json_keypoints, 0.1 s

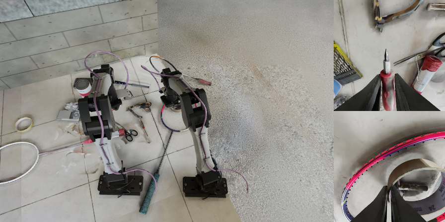R 418 -34 29, 0 -1 -100, 48 -88 0, 5. L 362 255 101, -1 0 -100, -86 -51 1, 18. Camera -176 -6 970, 51 0 -86, 2 -100 2
{"right": {"points": [419.0, -32.7, 148.7, 412.5, -22.7, 28.7, 424.4, -44.3, 28.8]}, "left": {"points": [362.5, 255.3, 221.0, 345.5, 245.3, 101.1, 378.3, 264.6, 100.9]}}

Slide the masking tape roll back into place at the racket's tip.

{"right": {"points": [425.8, -42.2, 145.5, 419.6, -34.3, 25.6, 429.4, -51.8, 25.6]}, "left": {"points": [362.6, 255.3, 221.3, 353.5, 250.0, 101.3, 370.7, 260.1, 101.2]}}
